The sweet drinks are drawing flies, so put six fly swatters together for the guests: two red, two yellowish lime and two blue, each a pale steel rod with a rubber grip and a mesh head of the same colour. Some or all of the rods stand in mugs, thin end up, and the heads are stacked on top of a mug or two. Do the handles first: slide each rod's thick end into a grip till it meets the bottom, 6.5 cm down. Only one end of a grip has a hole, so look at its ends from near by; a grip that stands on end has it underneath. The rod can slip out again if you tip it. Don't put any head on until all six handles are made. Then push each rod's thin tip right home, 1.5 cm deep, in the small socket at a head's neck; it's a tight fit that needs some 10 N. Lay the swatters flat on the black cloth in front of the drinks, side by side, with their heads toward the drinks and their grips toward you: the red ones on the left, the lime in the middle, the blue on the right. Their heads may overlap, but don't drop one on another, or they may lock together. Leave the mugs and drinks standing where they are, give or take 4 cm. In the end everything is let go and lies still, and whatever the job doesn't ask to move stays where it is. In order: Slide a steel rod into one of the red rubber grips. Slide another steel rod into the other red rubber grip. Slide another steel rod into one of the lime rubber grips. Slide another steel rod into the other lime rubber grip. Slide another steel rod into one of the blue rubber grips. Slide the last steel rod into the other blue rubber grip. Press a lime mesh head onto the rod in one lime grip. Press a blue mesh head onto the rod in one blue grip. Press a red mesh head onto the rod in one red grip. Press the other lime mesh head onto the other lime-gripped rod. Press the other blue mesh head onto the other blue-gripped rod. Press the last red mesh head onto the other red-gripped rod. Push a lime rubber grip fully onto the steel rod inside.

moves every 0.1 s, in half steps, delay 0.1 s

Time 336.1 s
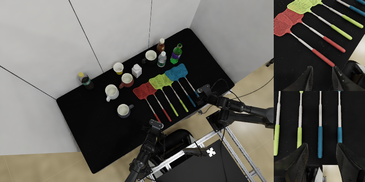C573 R595794332475589539587502550039 L523786285526577559592499461027

R499496502
L501502504
R497498503 L500502506
L500502506
L501500504
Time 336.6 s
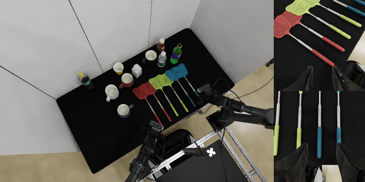C573 R595794332476589539587502550039 L523786284527575560591500459027

L501502502
hold
hold
hold
hold
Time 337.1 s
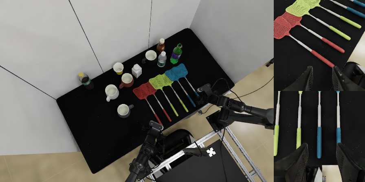C573 R595794332475589539587502550039 L523787284527575560591500459027

hold
hold
hold
hold
hold
